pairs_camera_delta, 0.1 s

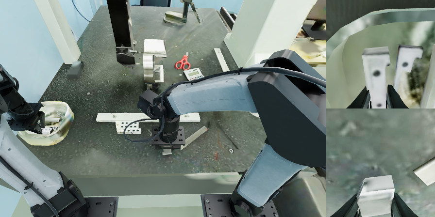R 14 141 580, -2 66 75, 100 0 2, 32. L -448 76 599, -2 65 76, 3 -76 65, 18. Camera 559, 2 -65 -76

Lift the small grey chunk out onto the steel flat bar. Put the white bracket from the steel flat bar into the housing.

R: position x=-1 y=+2 z=+3 rotation rx=+0.2 ry=-0.2 rz=+0.0 grip=-32 | L: position x=+1 y=+5 z=+4 rotation rx=-0.3 ry=+0.2 rz=-0.2 grip=-18
